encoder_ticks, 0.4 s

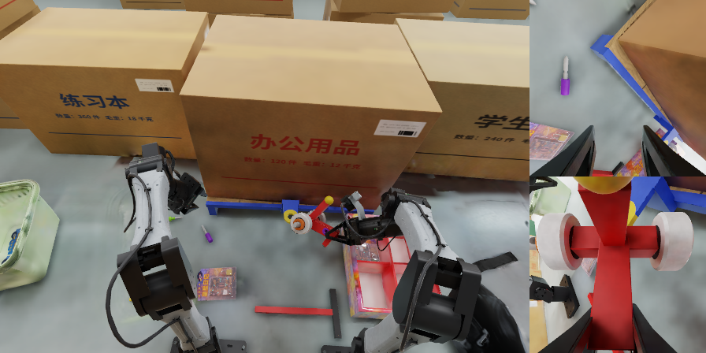R joints -13 97 71 -74 -55 -48, 293 -126 166, 9 82 -56, 53 -52 -67, 28. L joints 22 101 94 -71 26 -31, 369 268 194, 34 -34 -88, 68 -56 48, 42. Camera -57 55 863, 62 2 -79, 5 -100 1
1902,3156,2855,1208,1421,1506,28,2299,3199,3117,1240,2346,1696,42

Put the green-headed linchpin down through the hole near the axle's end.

1902,3156,2855,1208,1421,1506,0,2372,3283,3196,1168,2288,1548,42
